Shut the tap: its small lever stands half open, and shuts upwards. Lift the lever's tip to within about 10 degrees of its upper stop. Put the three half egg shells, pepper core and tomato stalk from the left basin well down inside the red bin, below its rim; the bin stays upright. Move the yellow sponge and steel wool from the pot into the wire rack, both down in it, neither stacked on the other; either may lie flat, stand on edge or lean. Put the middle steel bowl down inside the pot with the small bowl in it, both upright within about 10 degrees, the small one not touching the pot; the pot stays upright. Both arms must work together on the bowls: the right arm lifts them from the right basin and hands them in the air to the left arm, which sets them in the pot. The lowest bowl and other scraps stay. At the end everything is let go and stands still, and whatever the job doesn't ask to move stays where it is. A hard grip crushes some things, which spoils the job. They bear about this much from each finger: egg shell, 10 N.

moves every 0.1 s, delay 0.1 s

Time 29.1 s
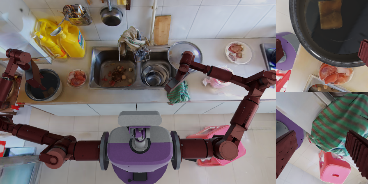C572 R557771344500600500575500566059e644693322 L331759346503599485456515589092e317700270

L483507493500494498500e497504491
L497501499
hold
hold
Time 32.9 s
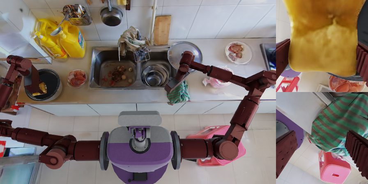C572 R557771344500600500575500566059e644693322 L332761338496599483472515595065e315702264

L511483482499516505490
L511483482499517505490
L512484482499517505490
L512484482498516505490
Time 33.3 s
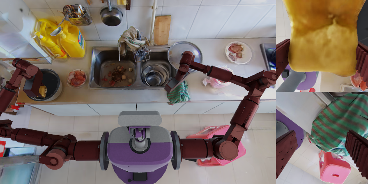C572 R557771344500600500575500566059e644693322 L337754330485597484497516599065e315702262

L509486485499513504490
L507489489500510503490
L504494495500506502490
L501498499
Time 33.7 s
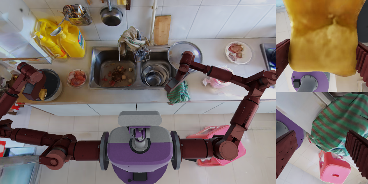C572 R557771344500600500575500566059e644693322 L341749325476596486514518597065e314701261

hold
hold
L500500501e500499501
L500499503499502501490e501498504
L501498506499506502490e502496508
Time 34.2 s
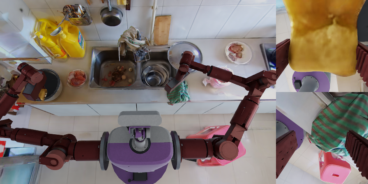C572 R557771344500600500575500566059e644693322 L341748325476596486515518597065e315701262

L502496510499509503490e503493511
L502495513498511504490e505491515
L504494516497514505490e507489518
L505493518497516506490e508487521
